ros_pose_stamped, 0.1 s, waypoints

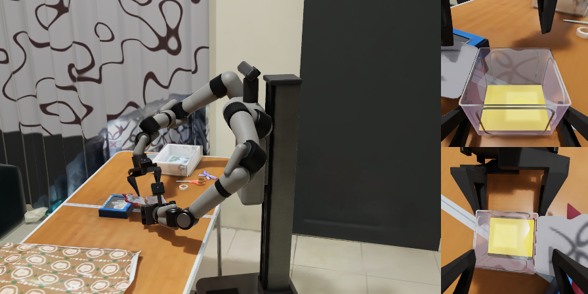R 439 144 92, -21 47 -86, 97 23 -10, 74. L 416 184 31, 15 -94 -31, -99 -16 0, 79. Base. Camera 439 1741 838, -15 -93 -34, -99 16 0
right_pose: {position: {x: 0.4392, y: 0.1437, z: 0.0924}, orientation: {x: -0.607, y: -0.748, z: -0.124, w: 0.239}}
right_gripper: {position: 0.0739}
left_pose: {position: {x: 0.4162, y: 0.1838, z: 0.0313}, orientation: {x: 0.616, y: -0.524, z: 0.447, w: 0.383}}
left_gripper: {position: 0.0789}
base: {forward: 0.0000, left: 0.0000, turn_left: 0.000}

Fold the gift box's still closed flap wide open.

right_pose: {position: {x: 0.4210, y: 0.1392, z: 0.0858}, orientation: {x: -0.598, y: -0.752, z: -0.093, w: 0.262}}
right_gripper: {position: 0.0730}
left_pose: {position: {x: 0.4161, y: 0.1837, z: 0.0313}, orientation: {x: 0.616, y: -0.520, z: 0.448, w: 0.386}}
left_gripper: {position: 0.0734}
base: {forward: -0.0002, left: 0.0001, turn_left: -0.001}
